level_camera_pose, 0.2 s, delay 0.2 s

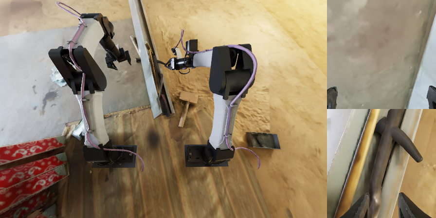R 39 529 482, -73 57 36, 68 56 48, 28. L -248 505 453, 11 99 4, 94 -12 33, 88. Camera 655, 2 95 31, 100 -2 0
R510632370427557536568556548028 L438626363511599504594488533088

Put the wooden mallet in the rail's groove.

R521634356430566527563540566059 L438626363511599504594488533090
